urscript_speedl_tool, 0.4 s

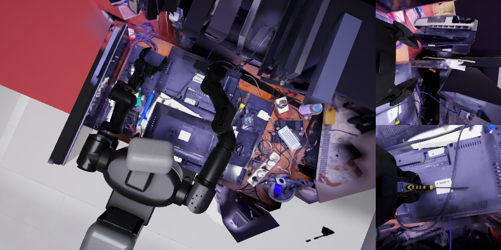R 145 1387 306, 0 100 0, 54 0 84, 20. L -155 1252 463, 50 30 82, 86 -1 -52, 92. Camera 1462, 0 100 4, 100 0 0

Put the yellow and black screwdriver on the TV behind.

speedl(in_tool([0.001, -0.001, 0.016, 0.00, 0.00, 0.00]), a=5) # right
rq_move(255) # right
speedl(in_tool([0.000, 0.000, 0.000, 0.00, 0.00, 0.00]), a=5) # left
rq_move(0) # left
